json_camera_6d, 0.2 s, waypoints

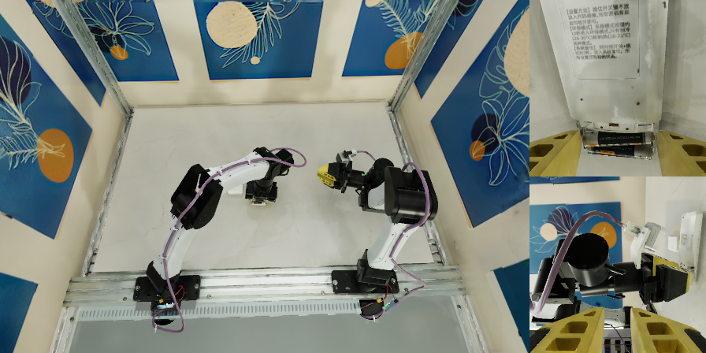R 183 -12 950, -98 -18 12, 0 54 84, 16. L -19 79 1041, -13 48 87, 99 13 7, 48. Camera 956, -1 -51 -86
{"right": {"position": [0.183, -0.012, 0.950], "rotation": [0.212, -0.826, 0.522, 0.005, 0.535, 0.845], "gripper": 0.016}, "left": {"position": [-0.019, 0.079, 1.041], "rotation": [0.077, -0.868, 0.491, 0.989, 0.128, 0.072], "gripper": 0.048}}

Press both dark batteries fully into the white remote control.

{"right": {"position": [0.183, -0.011, 0.950], "rotation": [0.212, -0.827, 0.521, 0.005, 0.534, 0.846], "gripper": 0.016}, "left": {"position": [-0.012, 0.079, 1.044], "rotation": [0.075, -0.867, 0.493, 0.996, 0.087, 0.003], "gripper": 0.045}}
